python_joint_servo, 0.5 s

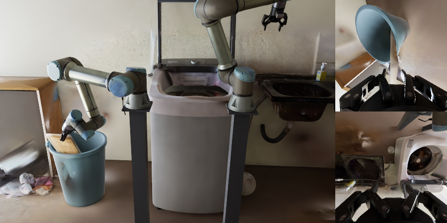R joints 25 -115 104 -92 -65 -62, 374 -522 417, 46 2 -89, -2 100 1, 88. L joints 162 -6 114 -242 -106 -30, 107 848 -268, 45 55 -70, -86 6 -51, 51. Camera -1602 1 600, 93 7 -36, 8 -100 0
right.servo_j([0.437, -2.002, 1.817, -1.601, -1.134, -1.088])
right.gripper.move(0.088)
left.servo_j([2.834, -0.111, 1.988, -4.220, -1.848, -0.515])
left.gripper.move(0.051)

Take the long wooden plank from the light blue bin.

left.servo_j([2.803, -0.059, 1.937, -4.221, -1.827, -0.539])
left.gripper.move(0.011)
